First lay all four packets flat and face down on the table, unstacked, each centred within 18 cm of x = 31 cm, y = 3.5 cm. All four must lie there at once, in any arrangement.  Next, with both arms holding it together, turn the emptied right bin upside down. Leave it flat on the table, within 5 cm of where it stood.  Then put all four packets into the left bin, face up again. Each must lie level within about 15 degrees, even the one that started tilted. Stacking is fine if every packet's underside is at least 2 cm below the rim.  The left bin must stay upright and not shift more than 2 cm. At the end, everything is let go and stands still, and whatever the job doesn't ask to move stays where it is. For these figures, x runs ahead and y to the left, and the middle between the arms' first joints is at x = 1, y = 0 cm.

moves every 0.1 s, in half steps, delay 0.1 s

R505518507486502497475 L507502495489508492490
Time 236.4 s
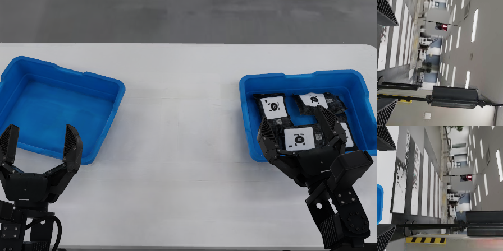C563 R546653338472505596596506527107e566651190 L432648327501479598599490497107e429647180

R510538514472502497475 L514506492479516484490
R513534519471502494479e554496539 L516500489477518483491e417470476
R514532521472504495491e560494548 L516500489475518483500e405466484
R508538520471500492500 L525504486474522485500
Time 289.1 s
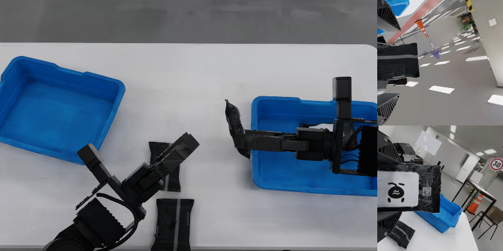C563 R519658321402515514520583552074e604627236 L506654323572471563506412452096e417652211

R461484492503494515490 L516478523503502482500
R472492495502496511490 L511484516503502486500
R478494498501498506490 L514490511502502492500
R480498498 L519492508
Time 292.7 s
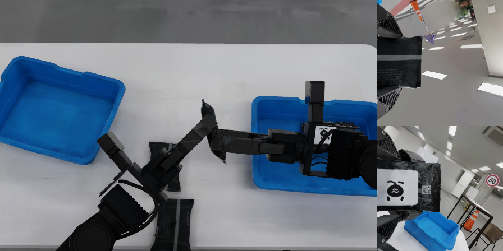C563 R508655318401504509509583555086e599631237 L512649327569461561496413450077e420653219

R548502517503498493500 L472516488498500508490
R542512514511494484500 L498520487497502518490
R550526514519488475500 L514530480494502529490
R563526522522488472500 L517534475496502534490
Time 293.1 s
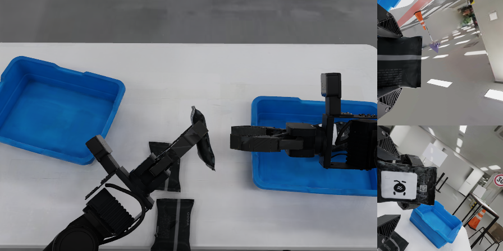C563 R519658321401515505515577562086e602626241 L509654325574473562509412452077e414651217

R561524520520486471500 L519534473494502533490
R561524520520486471500 L519532475493502535490
R561524522521486474500 L517532473496502534490
R561526520521486474500 L517532473496502534490
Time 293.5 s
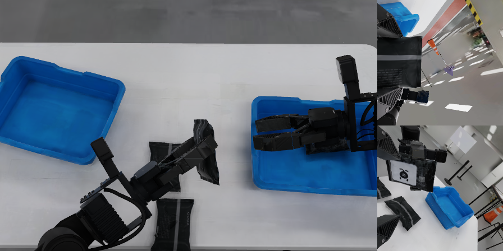C563 R532663324406534498521563575086e605619245 L512662321578496562531416456077e409649216

R562526518522486472500 L519534473494502533490
R562526518522486472500 L519530475494504533490
R562526518522486472500 L519530475494504533490
R564526518519488473500 L519528477496502534490
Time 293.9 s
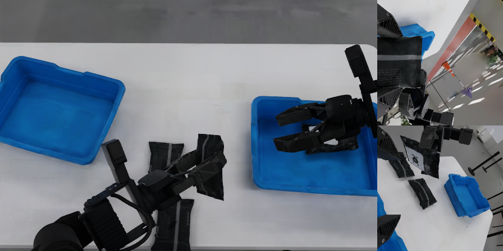C563 R544669328415553495524545586086e606615248 L515670316577520561551424460077e406648217

R564524518519488473500 L519528475496502534490
R564526518522486472500 L519528477494502533490
R562526516522486472500 L518528479494502533490
R564526516519486473500 L523526478496504532490
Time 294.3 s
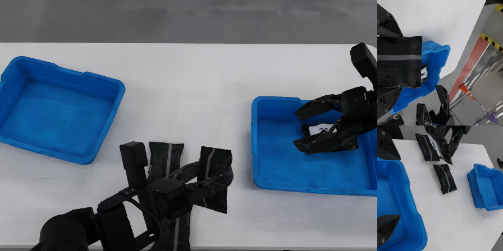C563 R557674331428569497521526594086e607611249 L518678311569542559569438464077e407648221

R564526516521486474500 L523524478496504532490
R564526516521486474500 L521526477494502533490
R566526517520488471500 L523524478494502531490
R564526518522488472500 L525524478494504531490
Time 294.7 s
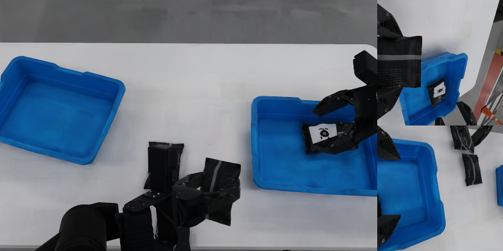C563 R569680335443582502515508599086e609610248 L520685307557561556582455465077e413649226

R564524516521486474500e506502491 L520530479494502533490
R564526514519486473500e504502491 L520528481494502533490e564512528
R562526516521488476500 L523530478494504533490
R559524513519488475500 L520526481494502529490
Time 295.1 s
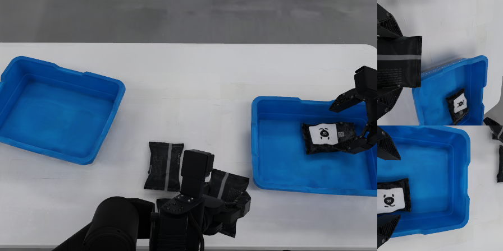C563 R582684339459591511504489599086e610609247 L523692302540576552591476466077e424651232

R554524506514490478500 L518524483495502526490
R539518508511492484500 L515520487496502520490
R526512503506496491500 L511510494498502512490e513492527
R520510502505496493500 L507508493498500510490e508490530
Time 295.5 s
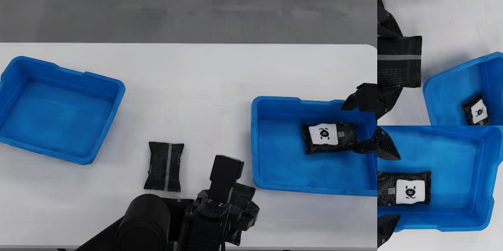C563 R590688341469594517496481598086e611608245 L526696299529582549593487466077e433652236

R524510505508496491500 L502510498500500512490
R524510503506496491500 L505510493498502512490
R520510500504496491500 L507506493498502508490
R518508501503498493500 L507506495498500508490
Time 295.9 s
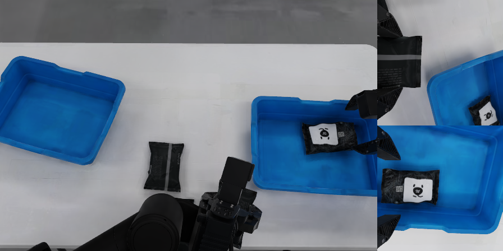C563 R594689342474594520492477597086e612608245 L526697298523585548594494466077e435650240

R516506503505496493500 L505508495498500508490e508492522
R516508503505496493500 L507506493498502508490e505490527
R514508501503498494500 L500506500500502508490
R508504500 L502504500
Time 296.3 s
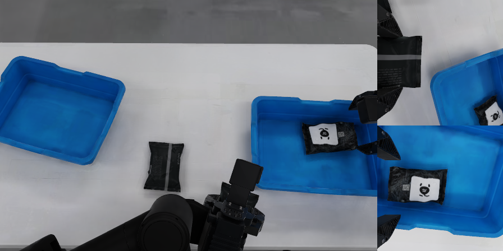C563 R596690342478595523489474596086e612608244 L526699298519586547594498466077e437649242

R506502499
R504502499
R504502499
R504502499
R504502499
hold
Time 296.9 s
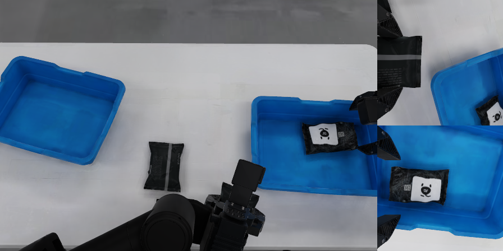C563 R596690342478595523489474596086e612608244 L527699297518586547594499466077e437649243

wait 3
R492518498498508502500 L498506500500498500490
R486534499497516506500 L498514500
R473550503497510506500 L498520498500498500490
R474558509 L499520496500496502490
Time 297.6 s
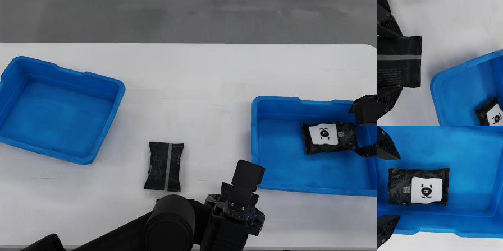C563 R595696343478595524496475597086e610610245 L527701298518586548594499467077e437649243

R479558512 L497520495e494494511
R484550511 L501516496e491492515
R488530510 L495512503
R488524508498502502500 L496514499500498500490
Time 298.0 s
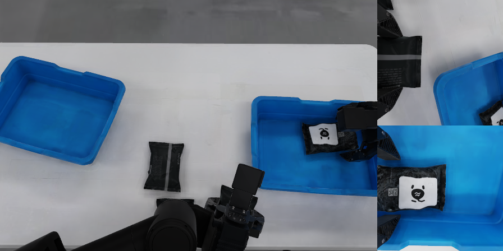C563 R593707344478595523496476597086e605615249 L527704297517586548595499468077e437649244

R490524508496502501500 L496518499
R489522506 L494520497
R493510503494500501500 L494520497e492494511
R496504499492500500500 L496520497e491494513
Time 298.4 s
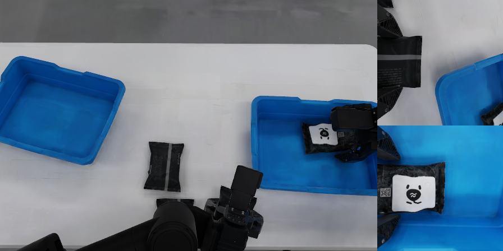C563 R592710345478595520497479598086e601616253 L527707297516586548595499470077e437649244

R496502497490498498500 L496518501
R496500497490498498500 L498516502
R496498499492500500500 L496518501
R496498499492500500500 L496516499
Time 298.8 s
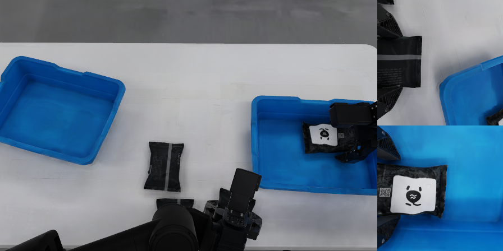C563 R592711344479597513497486599086e598616256 L526710298516586548595499469077e436648245

R496498501 L498510498
R495498503 L498506498
R498498502 L498504498
R496498501 L498504498
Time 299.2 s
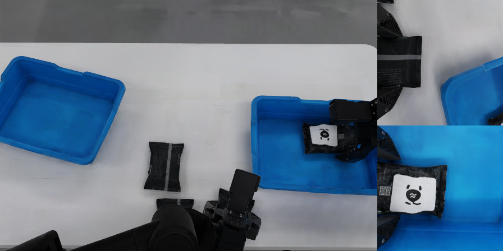C563 R592711344479597511497488599086e597616258 L526711298516586548595500469077e436648245

R496498501 L498504498
R496498501
hold
hold
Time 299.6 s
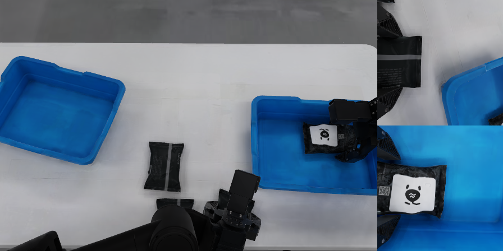C563 R592711344479597511497488599086e597616258 L526711298516586548595499469077e436648245

hold
hold
R500500500500500500460 L500500500500500500520
R500500500500500500460 L500500500500500500520
R500500500500500500460 L500500500500500500518
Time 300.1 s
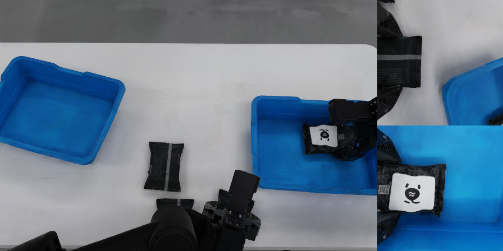C563 R591710344479597511497488599076e597616258 L526711298516586548595499469088e436648245

R500502500500500500460 L500500500500500500508
R500502500500500500460
R500502500500500500460
hold
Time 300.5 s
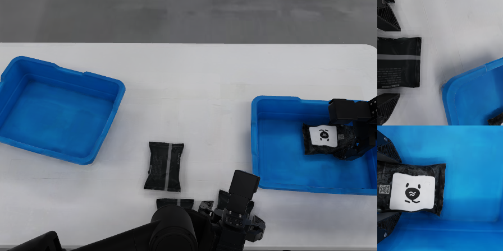C563 R591710344478597511497488599075e596615259 L526711298516586548595499469096e434648244

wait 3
R501468496494502509490 L497468493504498491500
R500436492486504518490 L494438489510498481500
R489422496483508523490 L491432496513496476500
R472428495485510526490 L487440504513496472500
R449444488485508528490 L484452509513496472500
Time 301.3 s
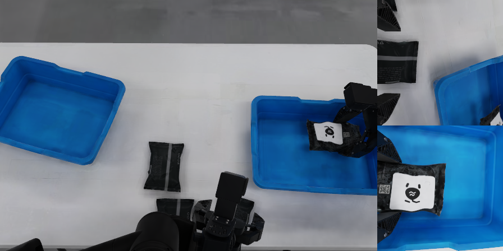C563 R588699340464593500502501600075e596613260 L525699297529578555595486470096e425649240

R442456483485506526490 L483460513513498474500
R454470487488506518490 L486472510510498481500
R452472483488506520490 L486472511510496481500
R445468477483506523490 L488466512513496476500
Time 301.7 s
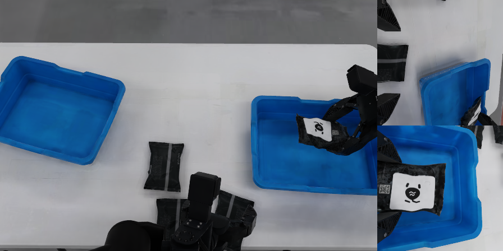C563 R577692337449586492506512599075e597613260 L522692299540568562592473470096e415648235

R452472483486504520490 L484472511510498481500
R448470484488504520490 L484474509510498481500
R441468480485506524490 L484464517513496476500
R450474482488504520490 L486476510508496481500
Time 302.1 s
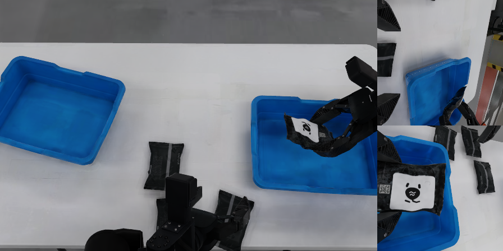C563 R566686332436576485507524597075e597614259 L520685302549555568587461469096e408646230

R450472482486504520490 L486474511510498481500
R441466479483504523490 L485464513513498476500
R450472484486504520490 L481474513510496481500
R450472482486504520490 L486474511508496481500
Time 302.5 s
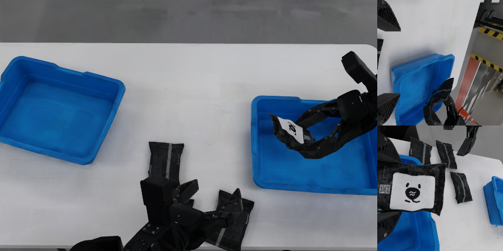C563 R556682328426564480506536593075e596616258 L517680304555542572581452467096e403645225

R441466479483504525490e505498497 L485466515511496476500
R450472482488502520490e504496499 L483478513510496481500
R461478482487502516490 L481480513510498481500
R447468480481504523490 L481468517511498476500
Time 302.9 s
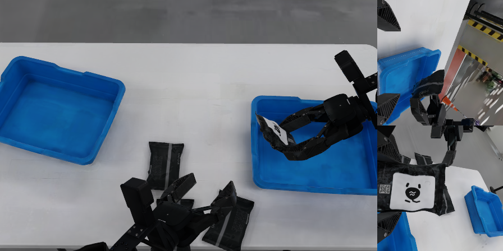C563 R545676324417550476503546589075e596617257 L515673307560526576572441463096e401644221

R455474481486502520490 L481478515507496483500
R452474483486502520490 L483478513508496481500e505506476
R445466481481504525490 L482468517511496476500e509508475
R452472483486502520490 L485478515508496481500
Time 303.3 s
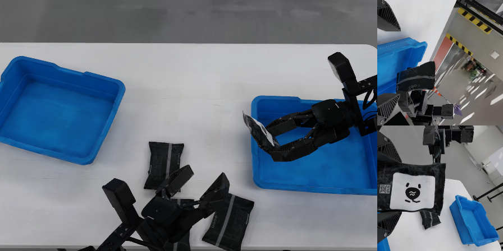C563 R534671320409533473497558582075e595619256 L512666309561511578563433460096e401645218

R454474483486502520490e498502500 L487476514508496481500
R447466482483502525490e496506499 L482464517511496474500
R461480480487500516490 L485476513508498481500
R457476482486500520490 L485478515508496481500
